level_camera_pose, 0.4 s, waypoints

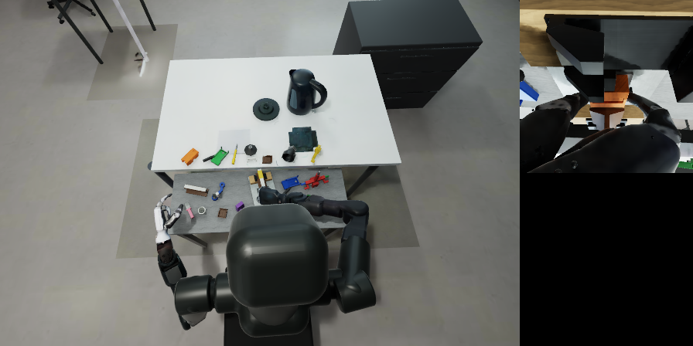R 8 1139 377, -14 79 60, -97 1 -23, 38, tips 0 95 168, -4 155 182, -10 98 117, -31 99 119, -48 100 120. L -359 932 283, 69 -1 73, -66 -42 62, 51, tips -8 103 160, -6 176 167, 8 110 110, 33 113 109, 41 114 111. Camera 1092, -1 92 40, 100 2 0
R502785344486579560403501477038t500500500i500500500m500500500r500500500l500500500 L410733321569499573434458562051t500500500i500500500m500500500r500500500l500500500

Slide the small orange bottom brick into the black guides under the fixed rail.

R501784348487578561402501478000 L410733321569499573434458562049
